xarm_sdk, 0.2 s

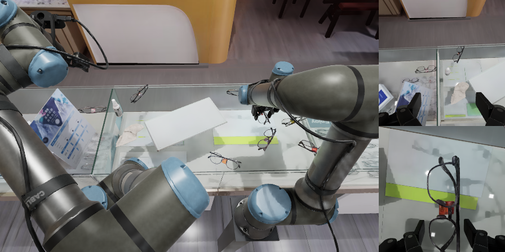R 478 -407 12, -1 0 -100, 18 -98 -1, 67. L 380 343 420, 49 -1 -87, -2 -100 0, 88. Camera -196 -28 916, 57 -1 -82, -2 -100 0
right.set_servo_cartesian([477.9, -406.8, 11.6, -179.7, 0.3, 10.2])
right.set_gripper_position(647)
left.set_servo_cartesian([379.6, 342.6, 419.9, -179.7, -29.1, -1.3])
left.set_gripper_position(850)

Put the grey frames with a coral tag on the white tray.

right.set_servo_cartesian([476.7, -406.7, 9.6, -179.7, 0.4, 10.2])
right.set_gripper_position(260)
